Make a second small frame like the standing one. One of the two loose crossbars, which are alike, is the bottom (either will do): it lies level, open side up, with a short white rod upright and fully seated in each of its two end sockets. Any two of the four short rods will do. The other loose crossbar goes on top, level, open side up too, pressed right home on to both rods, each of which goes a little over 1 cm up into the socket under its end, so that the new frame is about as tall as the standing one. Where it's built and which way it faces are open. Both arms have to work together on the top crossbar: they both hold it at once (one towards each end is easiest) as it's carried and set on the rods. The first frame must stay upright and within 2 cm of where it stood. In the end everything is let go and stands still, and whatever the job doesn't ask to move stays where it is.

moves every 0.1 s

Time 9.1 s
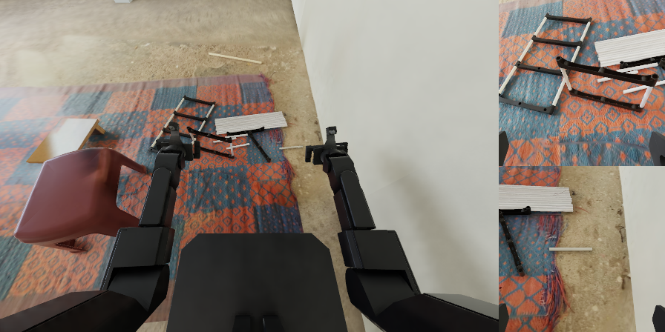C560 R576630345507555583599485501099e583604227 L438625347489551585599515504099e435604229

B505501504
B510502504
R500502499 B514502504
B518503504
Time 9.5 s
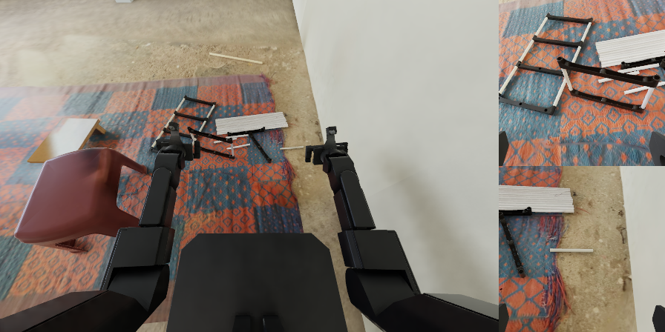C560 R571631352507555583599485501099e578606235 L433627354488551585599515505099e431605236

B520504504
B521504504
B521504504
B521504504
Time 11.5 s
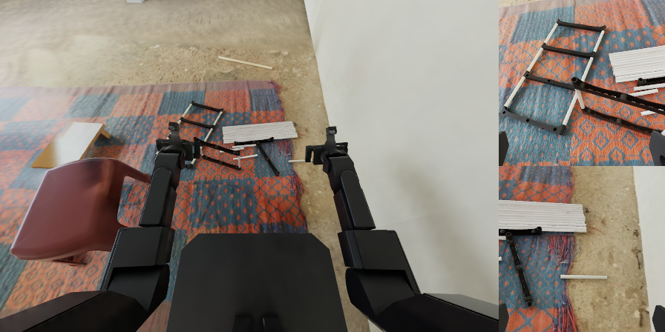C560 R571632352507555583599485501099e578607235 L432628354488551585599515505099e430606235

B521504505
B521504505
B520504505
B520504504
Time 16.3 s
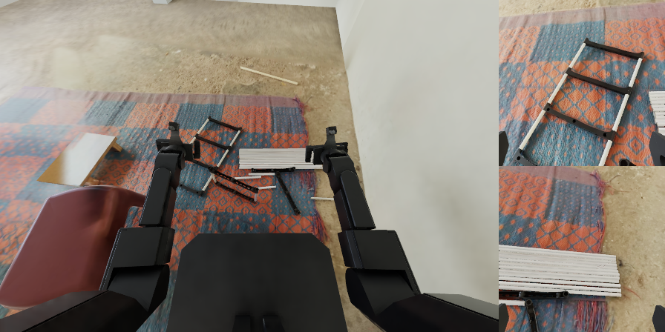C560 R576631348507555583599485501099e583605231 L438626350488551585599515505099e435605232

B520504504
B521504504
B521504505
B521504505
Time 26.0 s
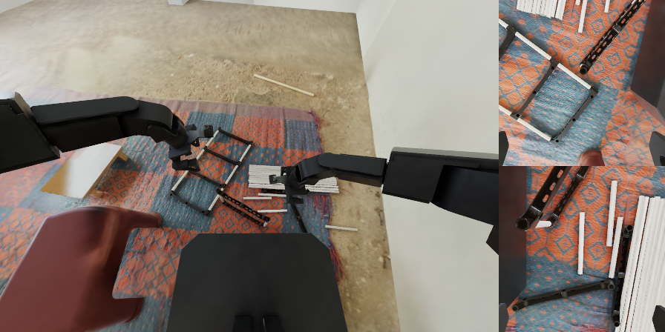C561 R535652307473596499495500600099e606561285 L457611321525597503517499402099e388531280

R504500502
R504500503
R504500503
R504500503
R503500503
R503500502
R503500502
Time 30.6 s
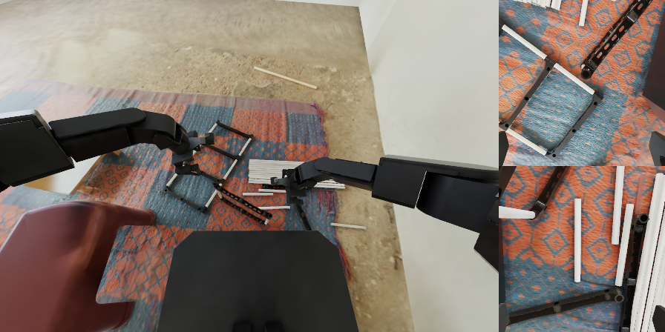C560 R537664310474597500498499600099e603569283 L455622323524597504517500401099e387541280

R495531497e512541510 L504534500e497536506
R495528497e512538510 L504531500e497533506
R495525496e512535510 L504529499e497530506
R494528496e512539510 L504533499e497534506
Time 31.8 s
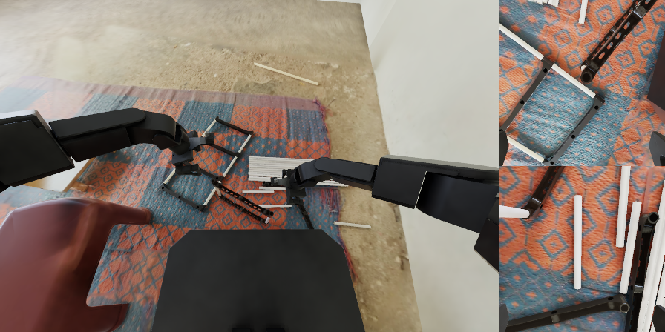C561 R539665309475597500497500600099e605570283 L456623322525597504517500401099e389542279

R495530497e511540510 L503534499e497535506
R495527497e512537510 L503531500e497532506
R495531497e512541510 L504534500e497536506
R494528497e512538510 L503531500e497533506
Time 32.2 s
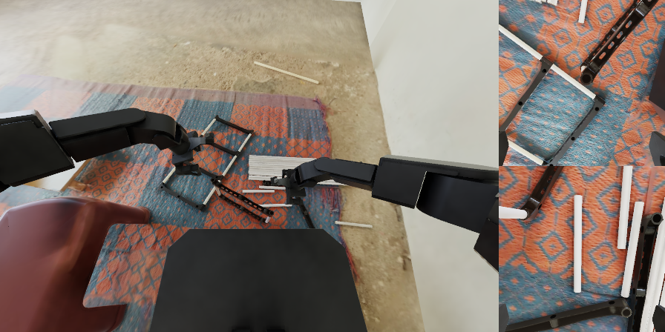C560 R541665310474597500499500600099e606570282 L459623324525597504515500401099e390542282

R494524496e512535510 L503528499e497529506
R494528496e512539510 L504532499e497533506
R494526497e512536510 L503530499e497531506
R495530497e511540510 L503534500e496535506
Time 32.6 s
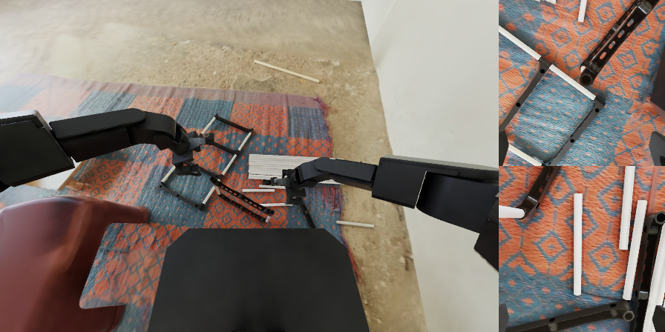C560 R538665311474597500497500600099e604570284 L455623323525597504517500401099e388542281

R495527497e512537510 L503531500e496532506
R495525497e512535510 L504528500e496530506
R494523496e512533510 L504526500e496528506
R494522497e511532510 L503525500e497526506
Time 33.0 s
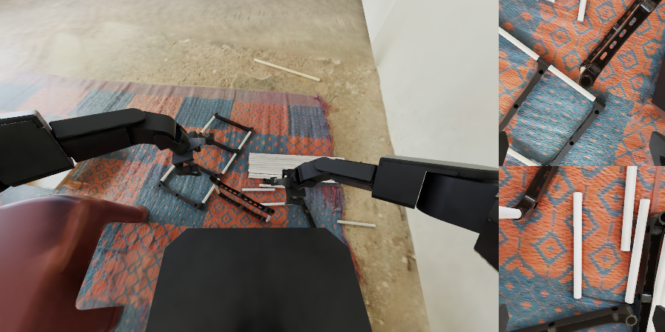C561 R537663310474597500499500600099e603568283 L455622323525597503516499401099e387541281

R494520497e511530510 L503523501e496524505
R496519499e511528509 L503521501e497524505
R498520499e511528508 L504522500e497524504
R498520498e510528508 L502523499e497524503
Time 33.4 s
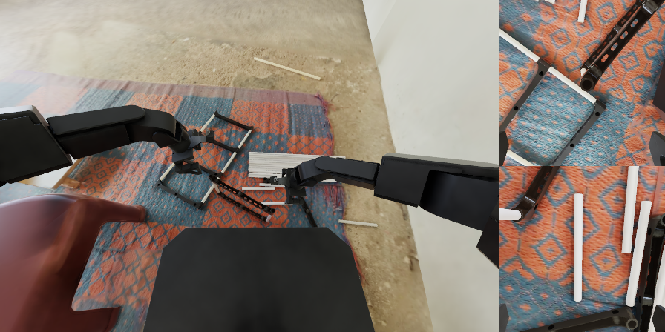C560 R538656311474597499497500600099e605562286 L457614324525597504517499402099e389534281

R496520497e509528507 L501523499e496524503
R496520498e508527507 L500522499e496523502
R496520498e507527506 L499522500e496522502
R497520498e507526506 L500522500e497522501
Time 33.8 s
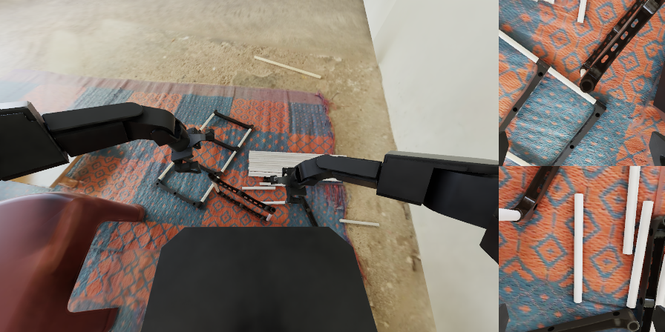C560 R542662312474597499496500600099e610568288 L461620324525597504518499402099e393540282

R497520498e506525505 L500522499e497523501
R497520497e505525504 L500522499e497523501
R497520498e504525503 L499522499e497522500
R497520498e504524503 L499523500e498522500
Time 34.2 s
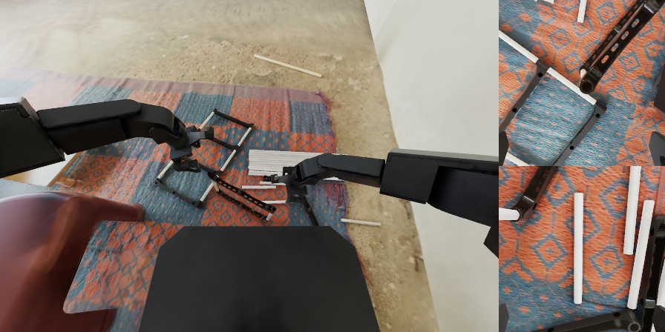C560 R540660305474597500498500600099e608567280 L459618318525597503517499401099e390538276

R496519498e503523503 L500522499e498521500
R496518498e502521502 L500521499e498520500
R496517497e502520501 L500519499e499519499
R498513497e502516501 L501515497e499515500
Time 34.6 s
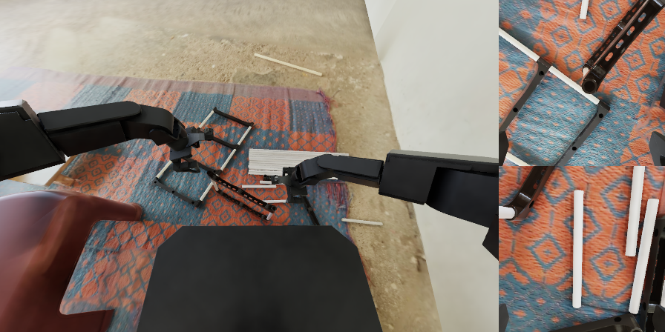C561 R539659309474597499497500600099e607565284 L457617322524597505516501401099e388537280

R496504497e504509504 L502507499e499506503
R495501500e505507505 L502505501
R494501499e504507505 L501505501
R494501499e504507505 L502504501
R494501499e504507505 L502504501
R494501499e504507505 L502504501
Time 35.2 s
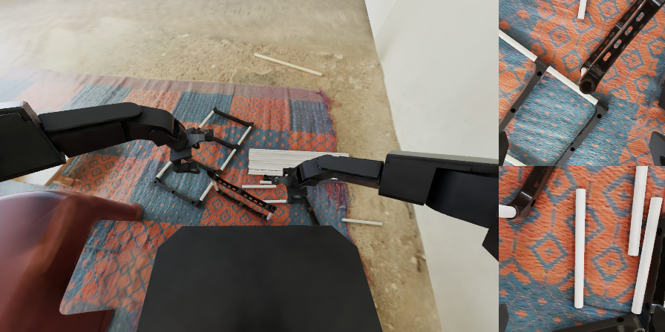C561 R539659309474597499497500600099e607565284 L457617322524597504516500401099e388537280

R494501499e504507505 L502504501
R495501498e505507505 L502505501
R497502497e506506505 L502505501
R499502498e507506505 L502504499
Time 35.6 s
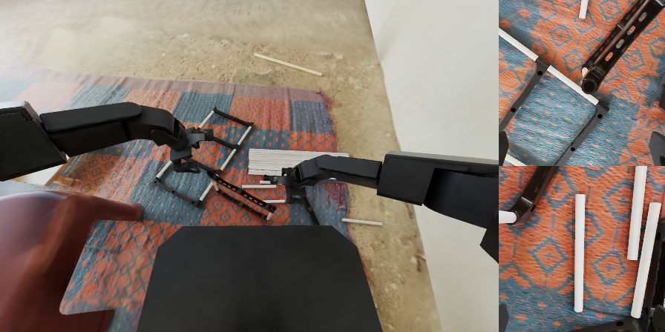C561 R537659309473596499497500600099e606566284 L457618322524597504517500401099e389537280

R500501498e507505505 L502504499
Re507505505 L502504498
R499501498e506505505 L502503498
R500501498e507505505 L502503498
R500501498e507505505 L502503498
R500501498e507505505 L502503498
R500501498e507505505 L502504498
R500501498e507505505 L502503499
R499501498e506505505 L502502500
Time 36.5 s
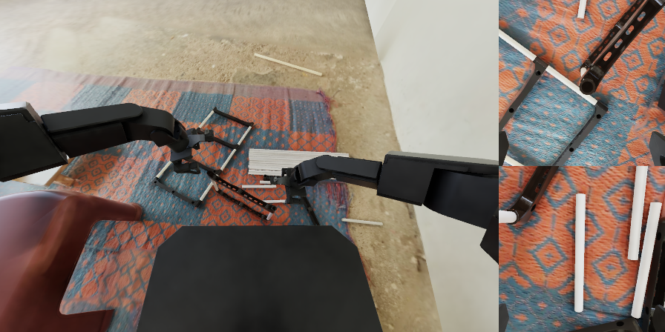C561 R538659308474596499497500600099e606566284 L457618322524597504517500401099e389537280

Re507505506 L502501500
Re507505506
R499504501e505508504 L502505504503501499500e498504503
R503510501e504511502 L498506501
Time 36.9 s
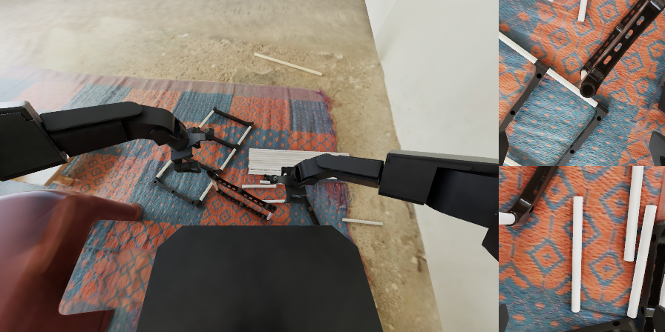C561 R537658309473596500496499600099e607565284 L458617322525597504517500401099e389537280

R501504498e505506505 L499503500
Re505503506 L498502500
Re505503506 L498502500
Re505503506 L498502500
Re505503506 L498502500
R496513501500500508482 L498502500
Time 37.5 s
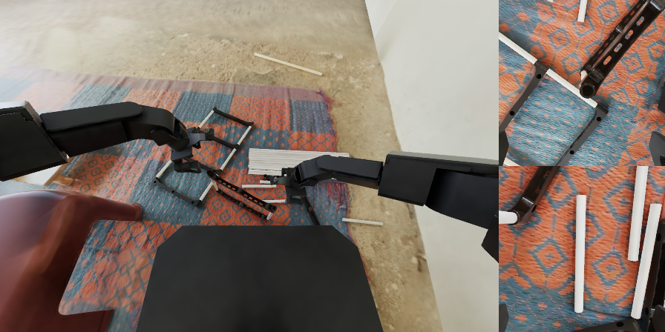C561 R536658309470595500496499600095e606566284 L458617322525597504517500401099e389537280

R492526499499500516482 L499502500
R498538496498501516472
R500542493498502516483
R501542495498502514474
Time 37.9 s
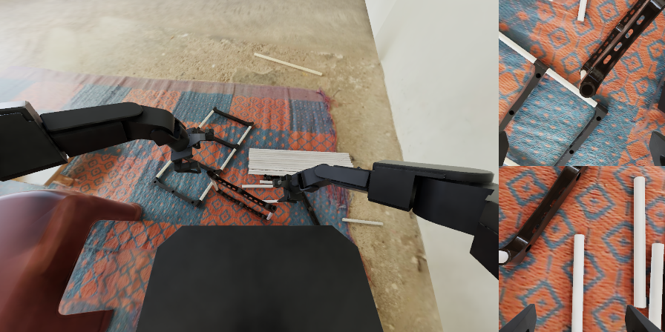C561 R531669308444583499496498600057e602572282 L458617322525597504517500401099e389537280

R501541497498502511484
R503532499499501506491
R506527499499501501500
R507523499499501500500
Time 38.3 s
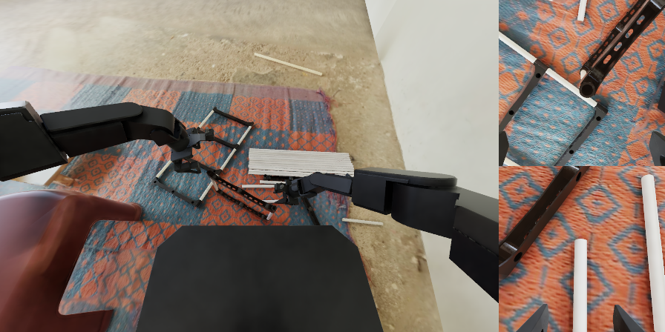C561 R530679308435576499498499600044e594578282 L458617322525597504517499401099e389537280

R505522498500501500500
R503518496
R504515495
R504513497
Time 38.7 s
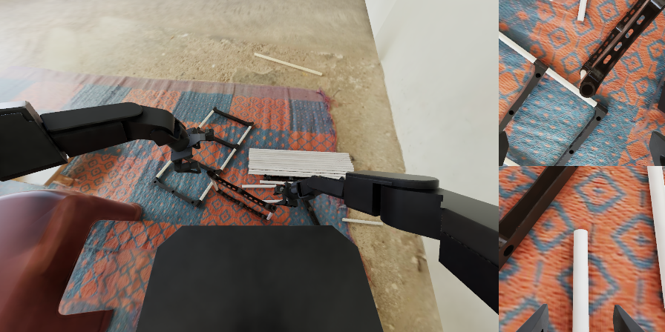C561 R531684308434575500499499600044e589580282 L458617322525597504517499401099e389537280

R503512498
R502512497
R502512496
R502512496
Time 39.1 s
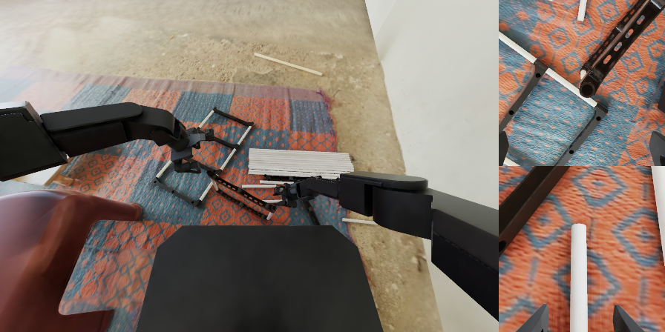C561 R530687308434575500499499600044e585582282 L458617322525597504517499401099e389537280

R502510496
R502506497
R502504497
R502503497
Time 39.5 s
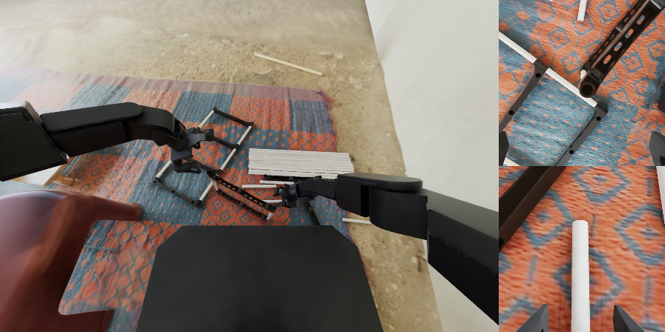C561 R531688308434576500499499600044e583583282 L458617322525597504517499401099e389537280

R502503497
R502503497
R502503497
R502503497
R502503498
R501502498
R501502499
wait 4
R499503499
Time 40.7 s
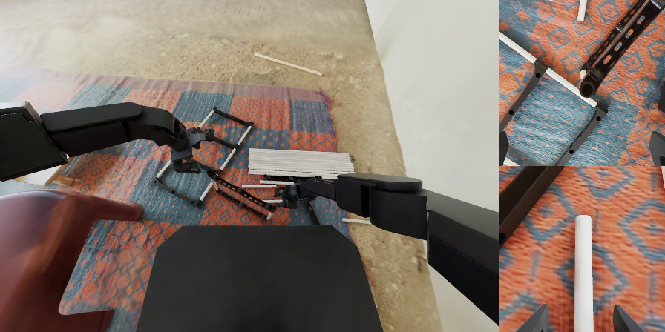C561 R531689307435576500499499600044e583583282 L458617322525597504517499401099e389537280

R499505500
R499505500500500500460
R500503500500500500460
R501501500500500500470
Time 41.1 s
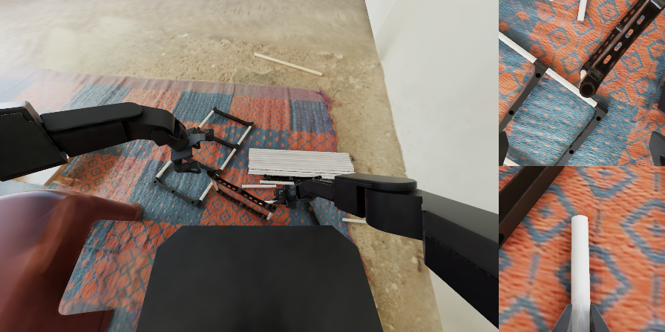C561 R531690307434576499498499600011e581583282 L458617322525597504517499401099e389537280

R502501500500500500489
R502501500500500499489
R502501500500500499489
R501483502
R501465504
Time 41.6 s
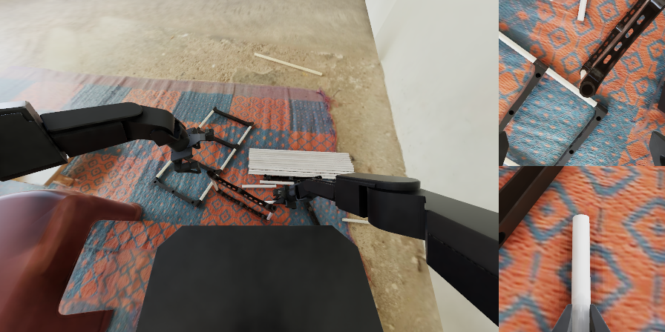C561 R531689306438578498497500600011e585582282 L457617322525597504517499401099e389537280

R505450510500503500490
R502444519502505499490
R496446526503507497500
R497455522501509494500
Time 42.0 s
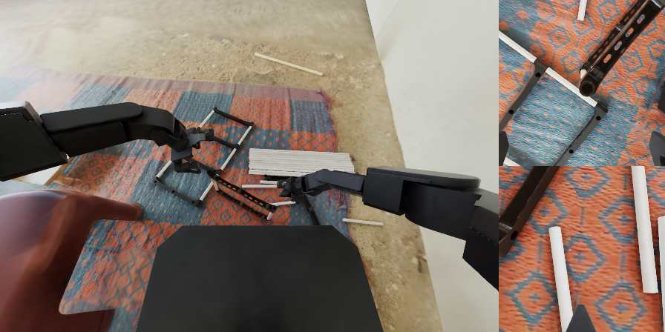C561 R536674310447584502507501600000e601574281 L458617322525597504517499401099e389537280

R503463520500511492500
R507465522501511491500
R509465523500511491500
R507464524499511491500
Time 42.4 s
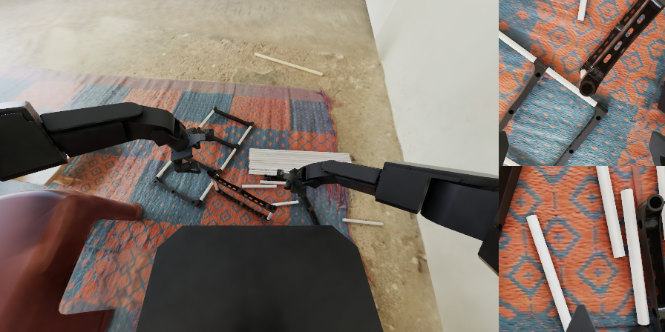C561 R541664315463593507523502597000e607570280 L458617322525597504517499401099e389537280

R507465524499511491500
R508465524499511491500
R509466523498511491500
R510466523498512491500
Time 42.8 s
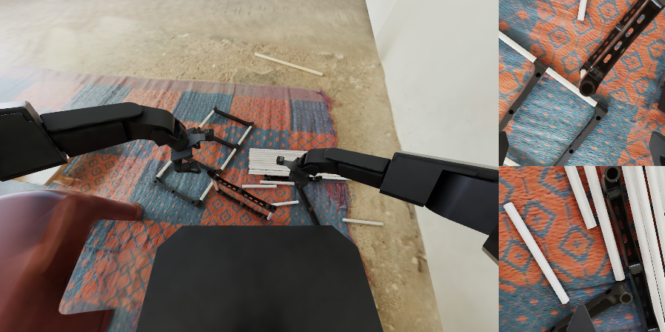C561 R546655321481598506539501592000e609566281 L458617322525597504517499401099e389537280

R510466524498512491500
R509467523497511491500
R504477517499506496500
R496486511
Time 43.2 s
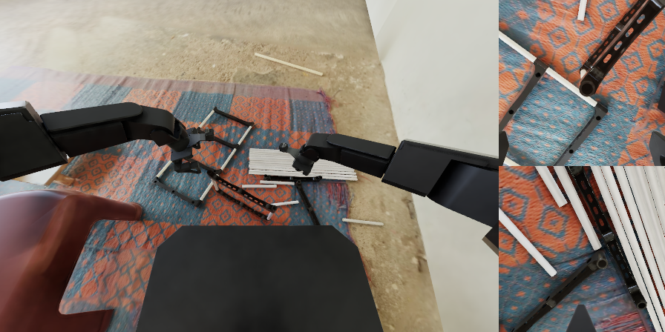C561 R551647328494600504550499587000e609562284 L458617322525597504517499401099e389537280

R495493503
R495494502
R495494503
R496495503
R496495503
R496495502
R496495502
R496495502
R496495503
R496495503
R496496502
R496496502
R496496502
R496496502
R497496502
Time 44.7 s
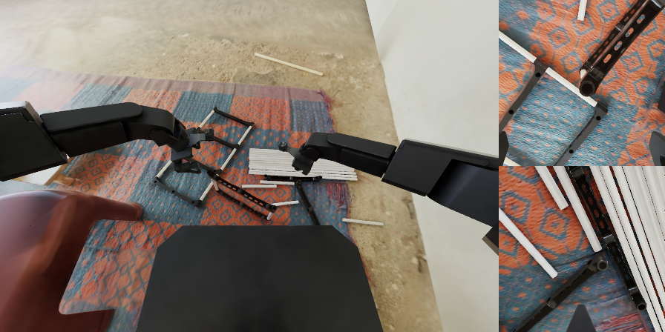C561 R550646328493600504550500587000e609562284 L458617322525597504517499401099e389537280

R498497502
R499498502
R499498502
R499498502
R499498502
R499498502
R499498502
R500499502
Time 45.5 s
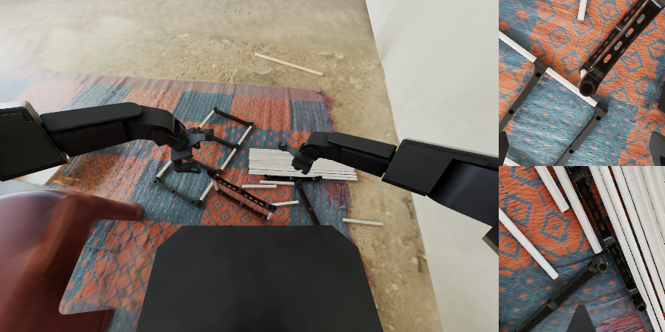C561 R549645328492600505550500587000e609562284 L458617322525597504517499401099e389537280

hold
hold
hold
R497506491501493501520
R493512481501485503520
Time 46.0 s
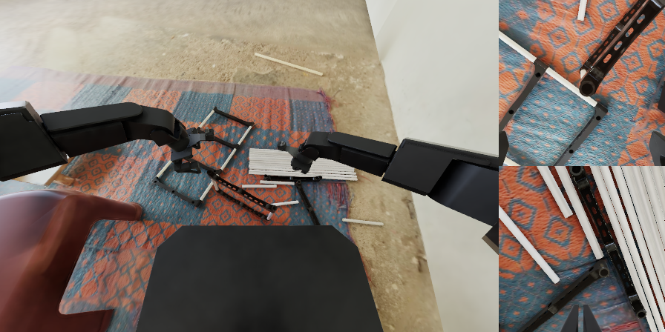C561 R547645327488599505544500590010e609562284 L458617322525597504517499401099e389537280

R494517474502482503536
R497520471501482502522
R500522468499482502533
R499523467499482502522
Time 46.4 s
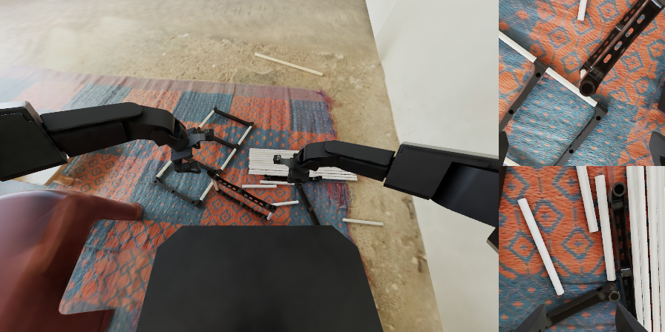C561 R542649319480598505519499598053e609562284 L458617322525597504517499401099e389537280

R502517478499490500512
R502515479499491500522
R500514480499489502521
R501516478499489501512
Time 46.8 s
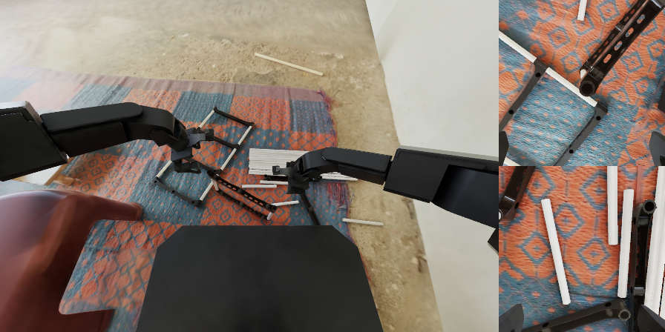C561 R540653313476597502505499600078e609563283 L458617322525597504517499401099e389537280

R504514484499494499500
R503512485498495499521
R502512485499494500521
R503513486499494499513
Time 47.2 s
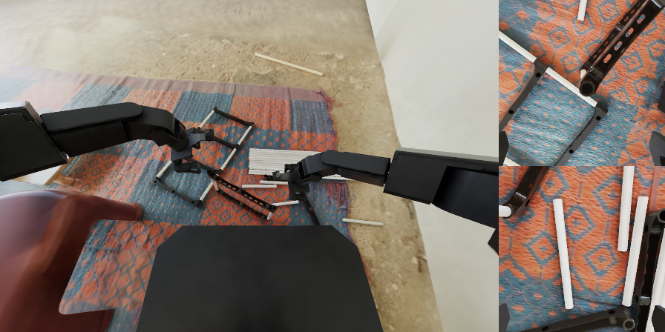C561 R540655310474597501497499600098e609563283 L458617322525597504517499401099e389537280

R503512486499494499500
R502512486499494500500
R500511486499495500500
R501512487499495499500
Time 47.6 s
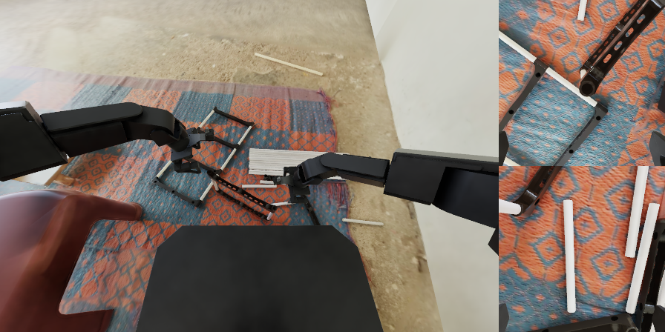C561 R539656308473596499491498600099e609564283 L458617322525597504517499401099e389537280

R501510488499496499500
R501509491
R502508493
R502508493
R502508492
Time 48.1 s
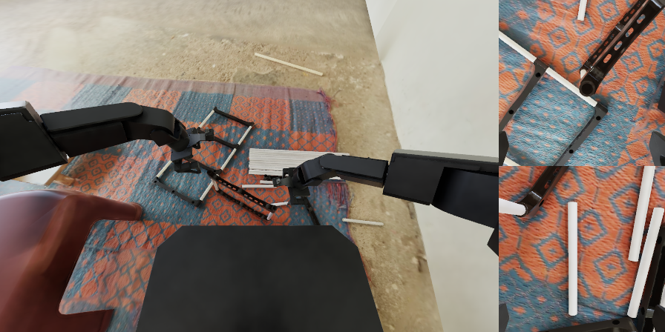C561 R539657307473596499489498599099e608564284 L458617322525597504517499401099e389537280

R502508492
R502506493
R501504496
R502504497
R502504497
R502504497
R502504497
R502504497
R501504497
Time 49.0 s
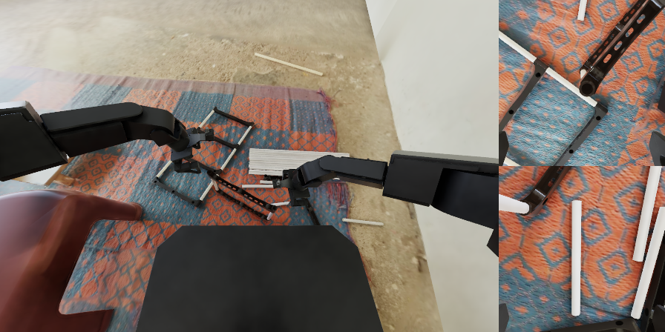C561 R539658306473596498488499599099e608564283 L458617322525597504517499401099e389537280

R500503497
R500503498
R500502498
R500502498
R500502498
R500502499
hold
R500502499
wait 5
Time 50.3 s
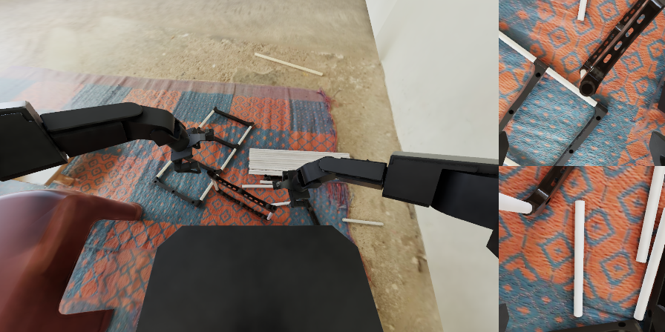C561 R539658305474596497488499599099e608565283 L458617322525597504517499401099e389537280

hold
hold
R497515499499500508482
R494529498498500516482
R502541496496502516471
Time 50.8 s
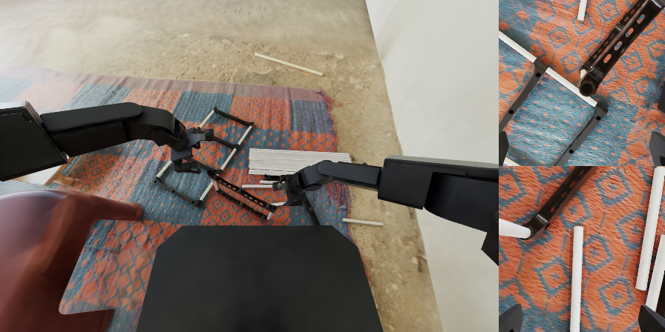C561 R534663304456590496486498599075e605568283 L458617322525597504517499401099e389537280

R505543497496503515483
R506543501497503513474
R505540503497503511485
R507532503498503506491
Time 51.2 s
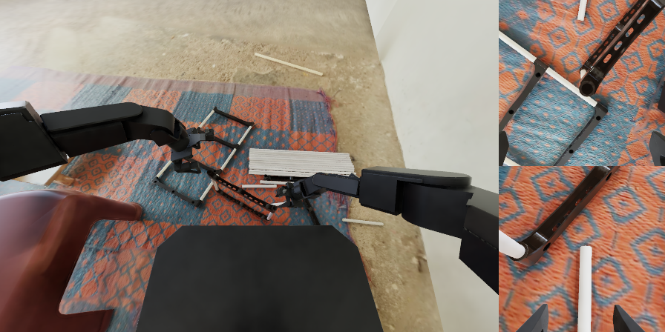C561 R532677302437577492487499599044e597576282 L458617322525597504517499401099e389537280

R510527504500502501500
R509523503500501500500
R506521503500502500500
R504516502
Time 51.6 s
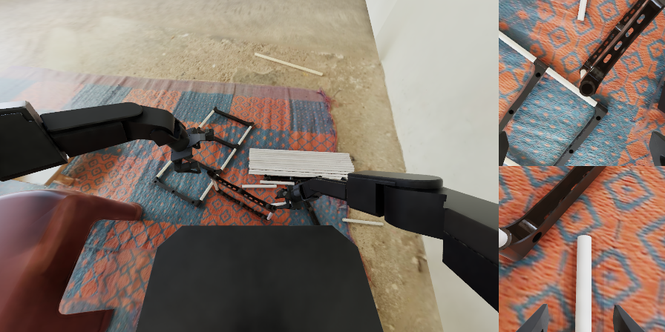C561 R533685303434575493488499599044e590580282 L458617322525597504517499401099e389537280

R506513501
R507511502
R505510502
R504510501
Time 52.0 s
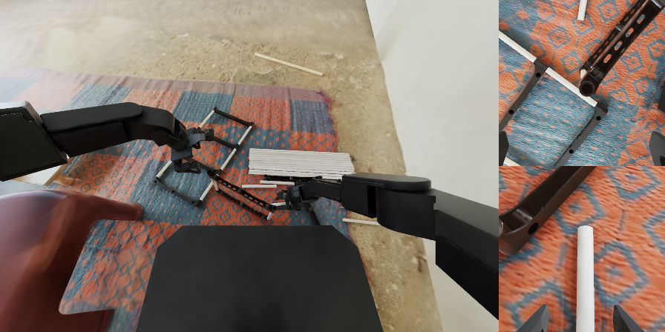C561 R533688303434575493488499599044e586582282 L458617322525597504517499401099e389537280

R504510501
R504511502
R504508502
R504505502
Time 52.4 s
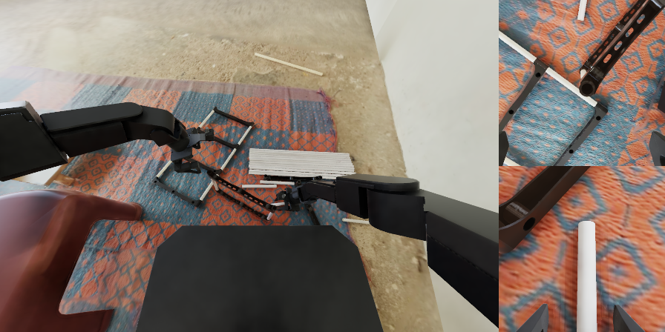C561 R533691303435575493488499599044e582583282 L458617322525597504517499401099e389537280

R505502501
R505502502
R504502501
R504502501
R503501501
R503501501
R503501501
R503501501
R503501501
R503501501
R503501501
R503501501
R503501501
R503501501
R503501501500500500460
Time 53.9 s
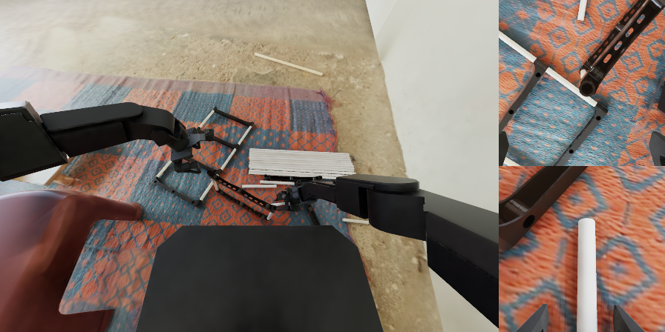C561 R534691303435575493489499599037e582583282 L458617322525597504517499401099e389537280

R503501501500500500460
R504502502500500499470
R503501502500500499489
R502501502500500499489
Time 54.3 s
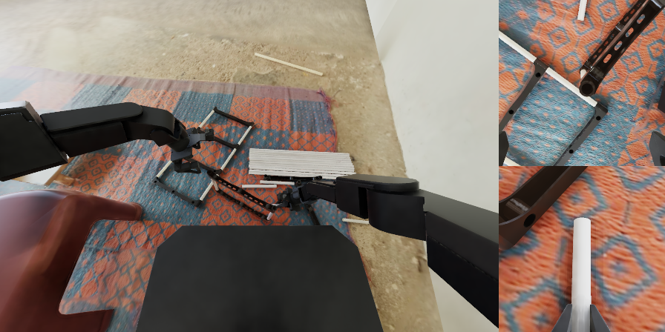C561 R534691303434575493489499599011e583583282 L458617322525597504517499401099e389537280

R502501502500500499489
R505484508
R507466515
R511452522501504498490
R509447532503508496490
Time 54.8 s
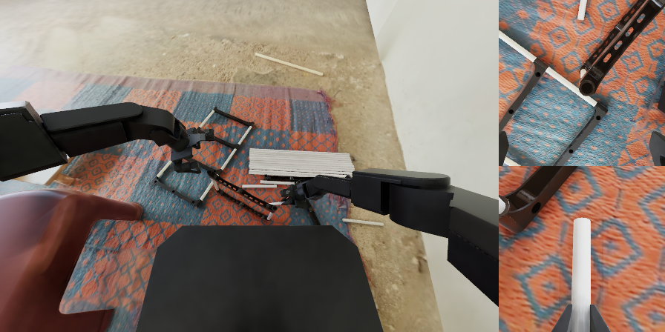C561 R540682305442581494492502600011e594577282 L458617322525597504517499401099e389537280

R499450530503510496490
R497458523502511494490
R498464519501512492490
R501465520501513491490
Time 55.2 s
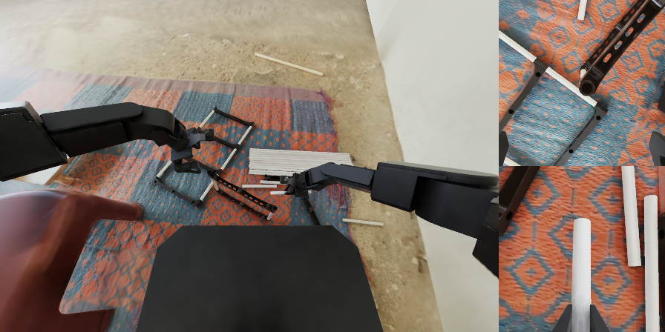C561 R542670312455589502509502600011e605571281 L458617322525597504517499401099e389537280

R503465523501513491490
R503465523500513491490
R503465524500513491490
R504465524500513491490
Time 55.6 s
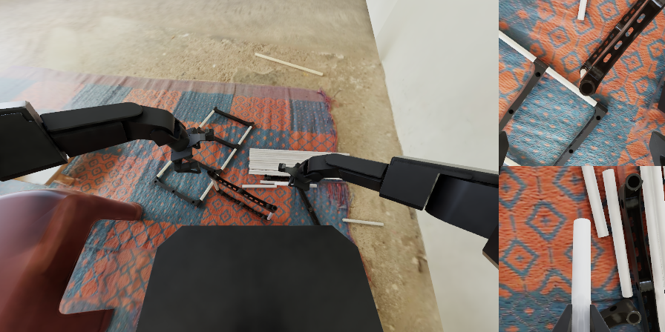C561 R545660318473596507528501596011e609567280 L458617322525597504517499401099e389537280

R505466523499513491490
R505466523498513491490
R505466524497513491490
R503466524497513492490
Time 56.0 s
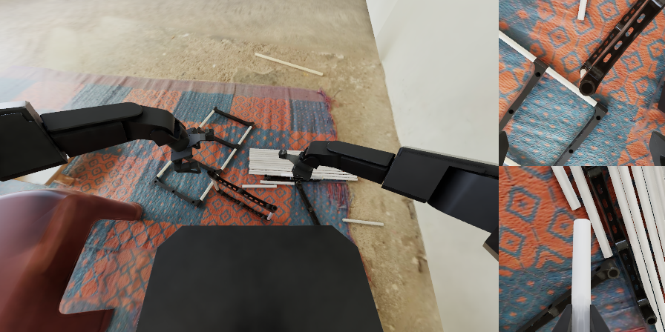C561 R551650324492600504547501588011e610564282 L458617322525597504517499401099e389537280

R498476518499508497490
R491486511
R494494504
R496495503
